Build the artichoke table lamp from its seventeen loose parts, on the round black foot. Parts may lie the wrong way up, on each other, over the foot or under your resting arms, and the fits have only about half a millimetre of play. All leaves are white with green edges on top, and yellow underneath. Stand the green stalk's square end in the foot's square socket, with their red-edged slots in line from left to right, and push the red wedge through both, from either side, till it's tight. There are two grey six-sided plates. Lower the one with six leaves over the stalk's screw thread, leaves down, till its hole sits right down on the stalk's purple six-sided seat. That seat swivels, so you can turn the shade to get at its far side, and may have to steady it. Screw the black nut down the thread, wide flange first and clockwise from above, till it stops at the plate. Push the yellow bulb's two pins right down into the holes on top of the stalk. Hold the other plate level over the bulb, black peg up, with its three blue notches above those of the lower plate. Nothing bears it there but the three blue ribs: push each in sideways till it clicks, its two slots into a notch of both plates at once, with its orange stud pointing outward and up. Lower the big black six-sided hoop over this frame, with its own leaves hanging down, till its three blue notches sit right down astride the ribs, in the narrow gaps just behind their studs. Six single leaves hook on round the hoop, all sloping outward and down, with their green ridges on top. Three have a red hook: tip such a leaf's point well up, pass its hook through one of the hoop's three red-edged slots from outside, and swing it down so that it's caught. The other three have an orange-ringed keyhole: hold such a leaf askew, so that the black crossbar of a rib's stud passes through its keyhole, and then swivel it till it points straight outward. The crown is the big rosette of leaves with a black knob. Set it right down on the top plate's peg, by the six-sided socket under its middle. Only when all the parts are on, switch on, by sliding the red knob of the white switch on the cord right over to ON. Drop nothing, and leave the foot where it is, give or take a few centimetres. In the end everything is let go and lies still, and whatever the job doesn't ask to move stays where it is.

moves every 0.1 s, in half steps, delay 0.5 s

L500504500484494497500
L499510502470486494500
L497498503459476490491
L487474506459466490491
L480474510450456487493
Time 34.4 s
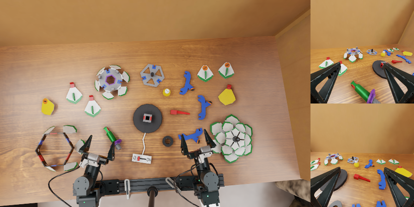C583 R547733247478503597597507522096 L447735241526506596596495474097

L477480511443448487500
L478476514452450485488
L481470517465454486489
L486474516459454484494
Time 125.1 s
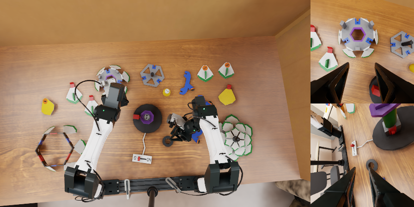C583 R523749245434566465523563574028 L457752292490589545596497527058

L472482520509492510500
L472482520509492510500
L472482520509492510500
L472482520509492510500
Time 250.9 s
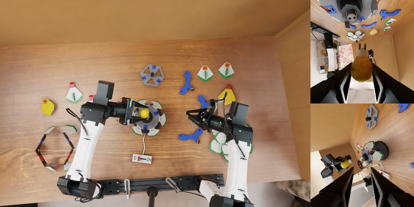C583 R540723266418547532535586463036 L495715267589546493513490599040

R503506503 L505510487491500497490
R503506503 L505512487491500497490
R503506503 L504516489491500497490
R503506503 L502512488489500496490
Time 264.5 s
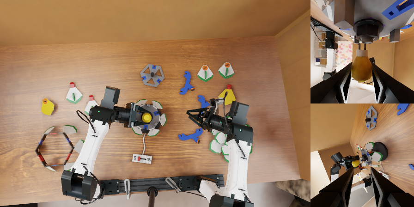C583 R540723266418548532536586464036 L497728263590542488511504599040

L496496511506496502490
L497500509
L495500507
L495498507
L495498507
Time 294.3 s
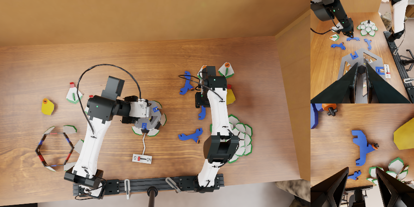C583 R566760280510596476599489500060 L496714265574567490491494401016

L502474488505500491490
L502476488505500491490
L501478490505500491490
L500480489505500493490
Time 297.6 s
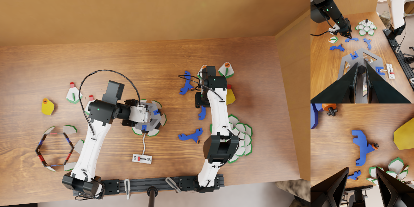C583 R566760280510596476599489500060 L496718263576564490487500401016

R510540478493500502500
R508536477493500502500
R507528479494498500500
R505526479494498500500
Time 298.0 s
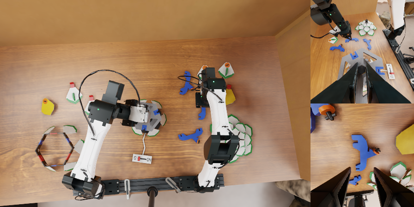C583 R566766281510597480599489500046 L496718263576564490487500401016

R505524480
R507524481494500500500
R507524479494500500500
R507520481
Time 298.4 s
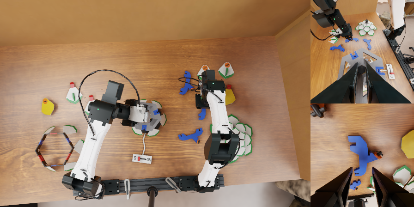C583 R567770280510597479599489499043 L496718263576564490487500401016

R507516479494500500500
R506512483494500500500
R503514484494500500500
R501516484491498501500
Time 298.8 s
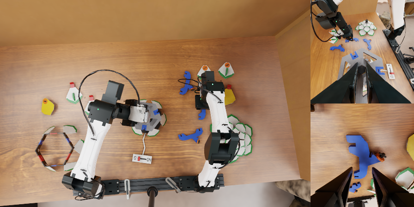C583 R567772279510597480599490500043 L496718263576564490487500401016

R501516484491500501500
R501516484491500501500
R503516486494500500500
R502518488494500500500
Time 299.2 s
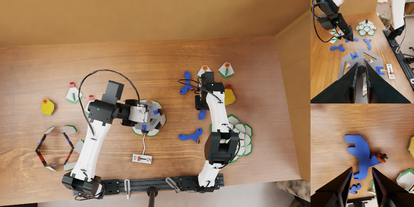C583 R567774279510597480599490500043 L496718263576564490487500401016

R501516485492500499500
R501516484491500501500
R503516486494500500500
R502518488494500500500
R501516485492500499500
R501516484491500501500
R501516485494500500500
R502518488494500500500
R501516484491500501500
R501516484491500501500
R501516485494500500500
R502518488494500500500
R501516485492500499500
R501516484491500501500
R501518485494500500500
R502518488494500500500
R501516484491500501500
R501516484491500501500
R501516485494500500500
R502518488494500500500
R501516484491500501500
R503526473487498502500
R502534469485498501500
R504540463480498502500
R504538463481498500500
R504536470485498501500
R504536472485498501500
R503522484491500501500
R501508498498502499500
R501510496
R501510496
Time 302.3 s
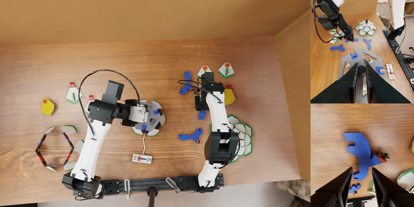C583 R567774278510597478599490500043 L496718263576564490487500401016

R502510494
R502510494
R502510494
R502510494
R502510494
R502510494
R502508494
R502508494
R502508494
R502508494
R502508494
R502508494
R502508494
R501508496
R499508496
R499508496
R499508496
R499508496
R499508496
R499506496
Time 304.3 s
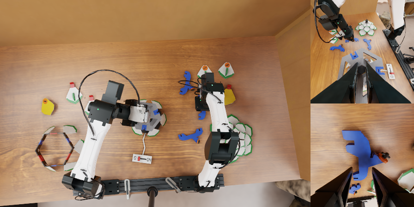C583 R567774278510597478599490500043 L496718263576564490487500401016

R501504496
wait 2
R501502498497500501460
R499504497497498501460
R499502502500498500482
R499502502500500500482
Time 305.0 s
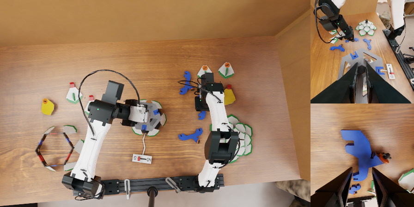C583 R567775277510597477599490500043 L496718263576564490487500401016

R498502499499500502482
hold
hold
hold
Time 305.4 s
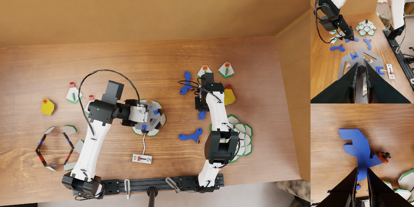C583 R568775277510597477599489500019 L496718263576564490487500401016

hold
R500492500
R499480502
R490448503512498502490
R480418508526494505490
R459404509553488512490
R441394511578482519490
R425396503586476521490
R413406493583472523490
R411418488579470523490
R412424484579470523490
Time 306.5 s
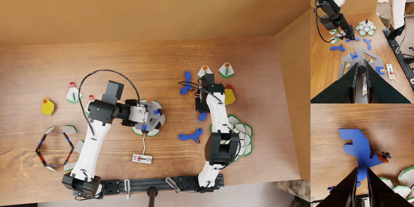C583 R567772276510597480599490500019 L496718263576564490487500401016

R412422484579470521490
R413422482579470521490
R413424482579470521490
R415428481578470521490
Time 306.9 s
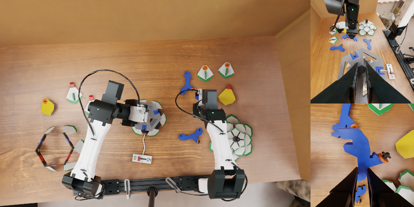C583 R559760278501595530600497504019 L496718263576564490487500401016

R414434479574470519490
R413438476572472519490
R417460476546480514490
R421486477520486509490
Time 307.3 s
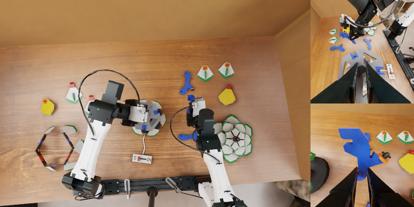C583 R548750278486569571599502517019 L496718263576564490487500401016

R440502483503494503490
R456494491
R472488495501502503490
R476486496
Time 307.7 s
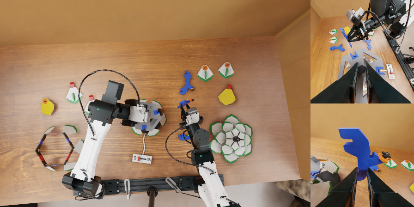C583 R534738277468524592594500533019 L496718263576564490487500401016

R479480499
R478480501
R480478502
R480474502505500504490
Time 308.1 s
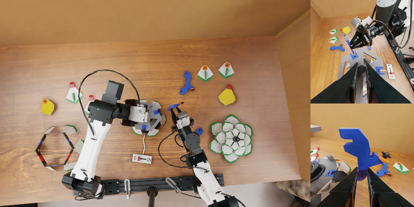C583 R525741275465525590593500537019 L496718263576564490487500401016

R482470502507500505490
R484470503507500505490
R485468506507500505490
R485468506507498505490
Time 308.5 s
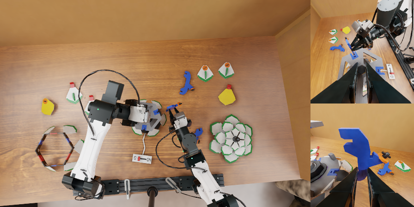C583 R524743274466527590593500536019 L496718263576564490487500401016

R485468506507498505490
R485466506509498505490
R485466506509498505490
R485466506509498505490
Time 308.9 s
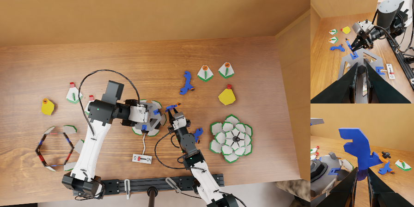C583 R523743274466527590594500535019 L496718263576564490487500401016

R485466506509498505490
R485466506509498505490
R485464506509498505490
R485464506509498505490
R487466506509498505490
R490466505509498503490
R490468505509498503490
R488468504509498503490
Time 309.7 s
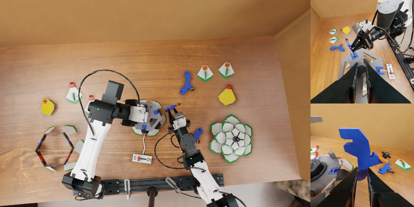C583 R523743274466528590594501535019 L496718263576564490487500401016

R488468504508498503490
R490470505508498503490
R490468505508498503490
R490468505508498503490
R490468505508498503490
R490468505509498503490
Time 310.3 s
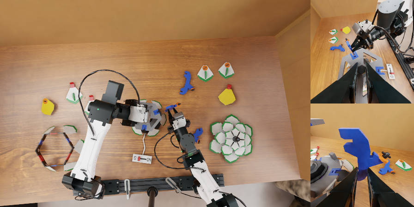C583 R523743274466527590594501535019 L496718263576564490487500401016

R490468505509498503490
R490472503508498503490
R492474504508500503490
R492474504508500503490
R493474502508500503490
R493474502507498505490
R493474502507498505490
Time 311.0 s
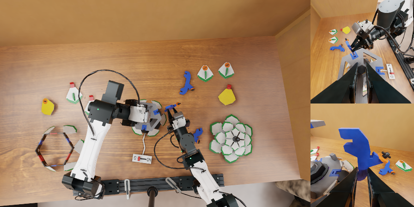C583 R522742274466527590594501535019 L496718263576564490487500401016

R493474502507498505490
R495476502507498505490
R495474502507498505490
R493476502505498504490
R493476502505498504490
R495474502507498505490
R495474502507498505490
R493474502508498503490
R493474502507498505490
R495476502507498505490
R495476502507498505490
R493476502507498505490
R493476502506498502490
R495476502506498502490
R495476502505498504490
R495476502507498505490
R493476502507498505490
R493476502508498503490
R493476502506498502490
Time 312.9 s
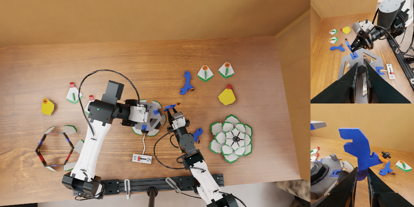C583 R522742274466527590594501535019 L496718263576564490487500401016

R495476502505498504490
R495476502507498505490
R493476502507498505490
R495476502508498503490
R495476502505498504490
R495476502505498504490
R496482499506498500490
R498488495507498498490
R488480492511496500490
R479472486516494501490
R474474483516492501490
R475484481513494500490
R474486484506496500490
R474482491506500502490
R479486493
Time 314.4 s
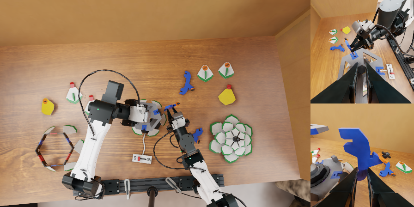C583 R521740274465523591593501536019 L496718263576564490487500401016

R485486495
R486486497
R482486496
R479486495
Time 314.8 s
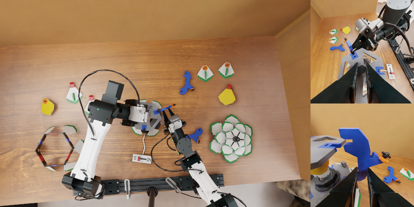C583 R516736273461517591592500540019 L496718263576564490487500401016

R475486493502496505490
R471486492502494505490
R467486493502492505490
R467486493503490503490
